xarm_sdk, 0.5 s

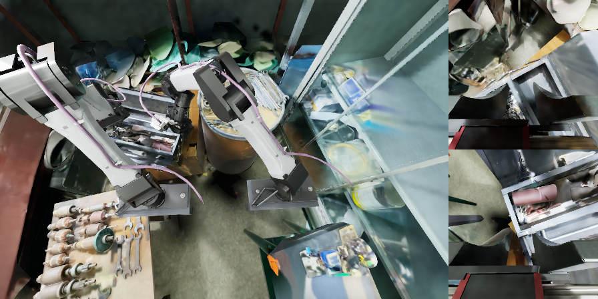R 266 165 140, -54 36 -76, 57 82 -2, 49. L 365 459 136, 53 55 -65, 71 -70 0, 56. Camera -81 3 753, 41 -4 -91, -5 -100 2
right.set_servo_cartesian([266.4, 165.4, 140.4, -178.8, -40.3, 144.1])
right.set_gripper_position(478)
left.set_servo_cartesian([365.4, 459.0, 136.1, -179.8, -49.7, 45.4])
left.set_gripper_position(549)

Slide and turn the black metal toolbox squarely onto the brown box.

right.set_servo_cartesian([217.4, 186.8, 142.2, -174.8, -50.1, 138.8])
right.set_gripper_position(474)
left.set_servo_cartesian([404.2, 438.5, 147.3, -185.7, -51.4, 38.8])
left.set_gripper_position(533)
